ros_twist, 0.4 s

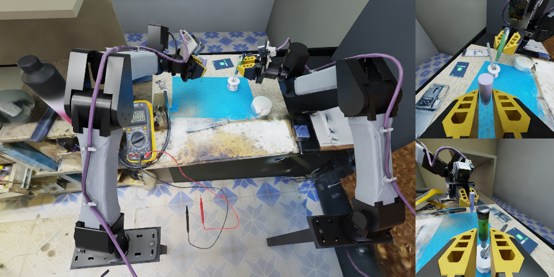R 552 -78 117, 31 95 -2, 95 -31 5, 15. L 551 64 113, 32 -86 -39, -93 -36 2, 17. Camera -28 101 584, 51 -6 -86, -7 -100 3

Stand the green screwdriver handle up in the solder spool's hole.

right_twist: {linear: {x: -0.002, y: 0.001, z: -0.020}, angular: {x: -0.01, y: 0.02, z: 0.00}}
right_gripper: {position: 0.009}
left_twist: {linear: {x: 0.000, y: 0.000, z: 0.000}, angular: {x: 0.00, y: 0.00, z: 0.00}}
left_gripper: {position: 0.011}
